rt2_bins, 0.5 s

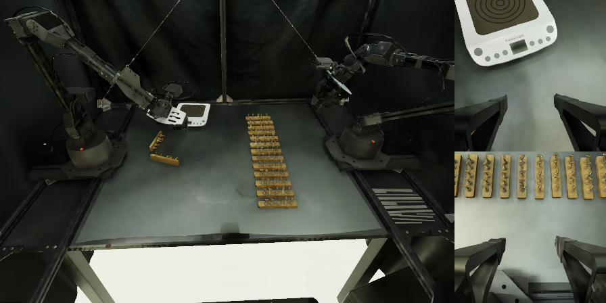R 95 -322 161, 1 57 -82, 100 -1 1, 54. L 126 185 64, 55 -31 -78, -47 -88 2, 53. Camera -696 24 588, 79 -3 -62, -4 -100 -1

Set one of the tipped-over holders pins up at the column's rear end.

0 128 128 128 128 128 128 0 111 161 128 127 126 158 6
